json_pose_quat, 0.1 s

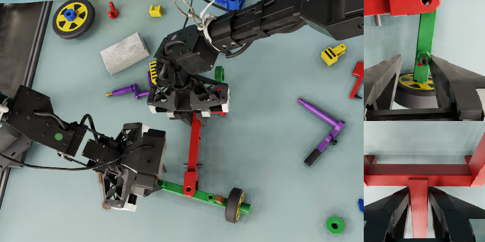R 16 -19 30, -17 1 -99, 0 -100 -1, 15. L -111 43 57, -3 -33 -94, -100 7 1, 26. Camera -244 -205 707, 34 29 -89, 10 -96 -27
{"right": {"position": [0.016, -0.019, 0.030], "rotation": [0.005, -0.996, -0.002, 0.084], "gripper": 0.015}, "left": {"position": [-0.111, 0.043, 0.057], "rotation": [0.125, 0.673, -0.721, 0.110], "gripper": 0.026}}

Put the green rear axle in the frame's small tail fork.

{"right": {"position": [0.016, -0.020, 0.029], "rotation": [0.014, -0.996, -0.006, 0.085], "gripper": 0.013}, "left": {"rotation": [0.125, 0.672, -0.721, 0.111]}}
